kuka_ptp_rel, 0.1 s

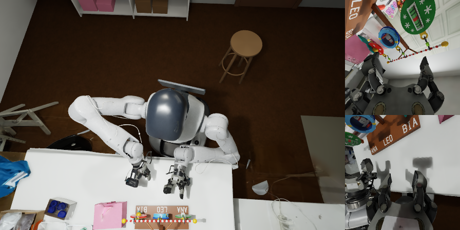R joints -110 52 126 -139 99 28 -14, 359 -84 131, 53 36 -77, -1 -90 -43, 59. L joints 64 -57 -27 -134 -45 -35 73, 412 105 167, 100 1 2, -2 80 60, 99. Camera 328 77 1340, -31 -8 -95, -25 97 0

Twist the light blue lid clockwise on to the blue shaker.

R: GRIP(59.6)
L: PTP_REL {A1 1.83, A2 -0.38, A3 -1.23, A4 -0.52, A5 0.29, A6 0.76, A7 -0.87}
L: GRIP(100.1)
